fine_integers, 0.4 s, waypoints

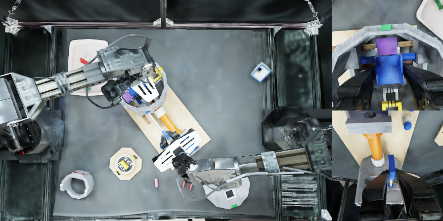R -3 -7 123, 39 29 -87, -60 80 -1, 10. L 150 89 123, -16 21 -96, 80 60 0, 40. Camera 7 6 846, 10 -2 -99, 0 -100 2
-289,-687,12347,-8472,25115,2116,957,15027,8895,12297,-13015,-25892,-1776,3955

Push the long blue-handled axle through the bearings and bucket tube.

714,108,12347,-8397,25176,2157,0,15050,8850,12294,-13189,-25830,-1684,0
